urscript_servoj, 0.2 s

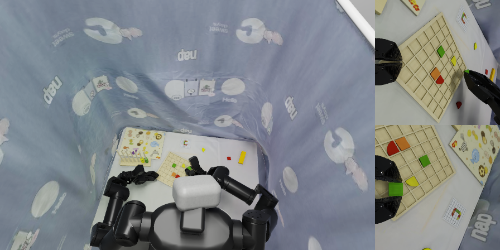R joints -35 -31 65 -108 -72 43 -43, 424 32 50, 53 36 -77, 56 -83 0, 24. L joints 14 29 6 -94 -4 4 -65, 367 239 15, 34 -72 -61, -91 -42 -1, 0. Camera -95 15 1438, 52 3 -85, 8 -100 1
servoj([-0.6191, -0.5378, 1.1367, -1.8865, -1.2582, 0.7532, -0.7481]) # right
rq_move(190) # right
servoj([0.2423, 0.5142, 0.1068, -1.6399, -0.0761, 0.0713, -1.1263]) # left
rq_move(255) # left

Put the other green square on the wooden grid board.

servoj([-0.6967, -0.4900, 1.1778, -1.8298, -1.1839, 0.8190, -0.5778]) # right
rq_move(255) # right
servoj([0.2438, 0.5134, 0.1049, -1.6353, -0.0809, 0.0806, -1.1227]) # left
